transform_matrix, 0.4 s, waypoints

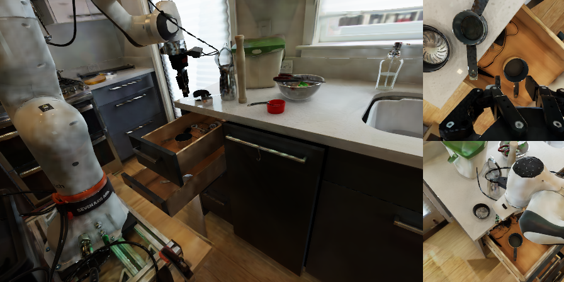R 530 148 89, 2 -4 -100, -78 -62 1, 40. Camera -64 -567 365, 61 61 -51, 65 -75 -13
matrix: 0.623 -0.782 0.020 0.530 -0.781 -0.623 -0.038 0.148 0.042 0.008 -0.999 0.089; gripper: 0.040

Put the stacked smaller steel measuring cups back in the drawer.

matrix: 0.635 -0.772 0.022 0.592 -0.772 -0.635 -0.022 0.176 0.031 -0.003 -1.000 0.083; gripper: 0.039
